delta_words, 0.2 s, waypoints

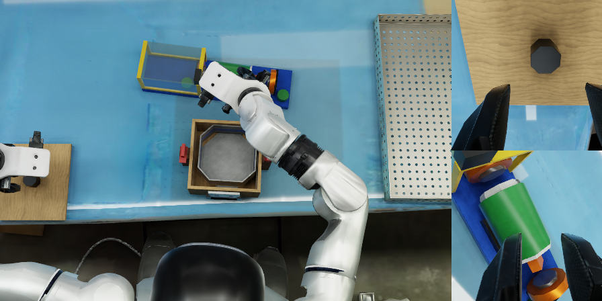R 20 838 346, -21 70 68, 53 -50 69, 25. L -386 871 166, 0 100 -1, 0 -1 -100, 50. Camera 955, 0 97 24, 100 0 0

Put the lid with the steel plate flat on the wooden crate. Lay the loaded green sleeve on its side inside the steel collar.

R right 23 down 6 away 7 tipnear 1 ccw 6 tipright 8 open 1 L right 0 tipaway 0
